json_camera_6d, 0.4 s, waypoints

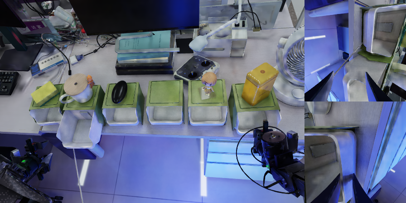R 374 113 802, 11 -35 93, 13 93 33, 18. L -408 185 880, 18 -33 93, -9 -94 -32, 56. Camera 852, -17 -52 -84
{"right": {"position": [0.374, 0.113, 0.802], "rotation": [0.985, -0.082, -0.151, 0.129, 0.934, 0.333], "gripper": 0.018}, "left": {"position": [-0.408, 0.185, 0.880], "rotation": [-0.980, 0.027, 0.197, -0.091, -0.942, -0.323], "gripper": 0.056}}

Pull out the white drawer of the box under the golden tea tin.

{"right": {"position": [0.375, 0.150, 0.781], "rotation": [0.985, -0.074, -0.156, 0.122, 0.938, 0.324], "gripper": 0.014}, "left": {"position": [-0.435, 0.141, 0.906], "rotation": [-0.976, 0.017, 0.216, -0.091, -0.937, -0.336], "gripper": 0.056}}
